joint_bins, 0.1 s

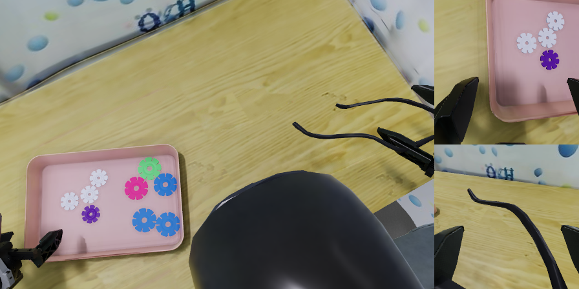R joints 20 -19 -64 -38 35 39 71, 169 -268 186, 86 42 -28, 42 -91 -8, 82. L joints 14 86 15 0 -68 40 -37, 232 297 73, 46 -38 -80, -36 -90 22, 82. Camera 87 48 713, 25 -11 -96, -39 -92 0

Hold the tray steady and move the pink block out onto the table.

128 128 128 128 128 128 128 255 130 131 125 130 123 124 131 255
